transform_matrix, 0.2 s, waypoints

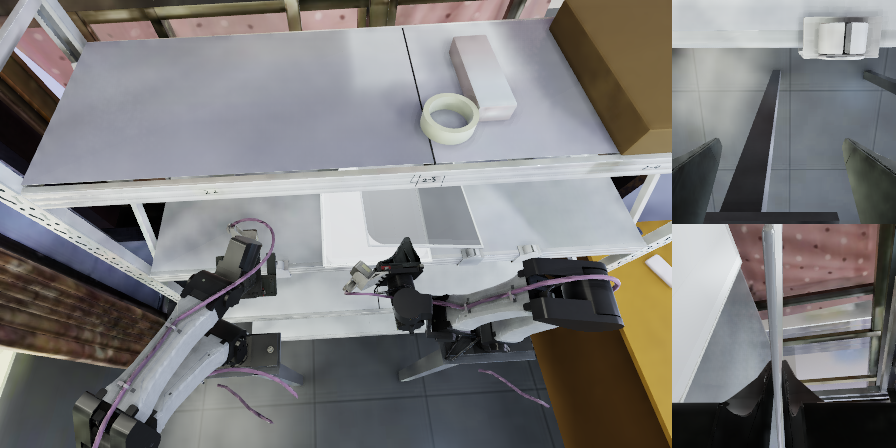R 202 -114 158, 100 9 -4, 6 -22 97, 5. L 154 262 59, 50 -1 -87, 0 -100 0, 86. Camera -120 50 884, 47 -1 -88, -5 -100 -2
right matrix: -0.078 0.059 0.995 0.202 0.972 -0.218 0.089 -0.114 0.222 0.974 -0.040 0.158; gripper: 0.005
left matrix: 0.869 -0.004 0.496 0.154 -0.001 -1.000 -0.006 0.262 0.496 0.005 -0.869 0.059; gripper: 0.086

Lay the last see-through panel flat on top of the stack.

right matrix: -0.060 0.045 0.997 0.197 0.985 -0.160 0.067 -0.076 0.163 0.986 -0.034 0.148; gripper: 0.000
left matrix: 0.869 -0.004 0.495 0.154 -0.001 -1.000 -0.006 0.262 0.495 0.005 -0.869 0.058; gripper: 0.087
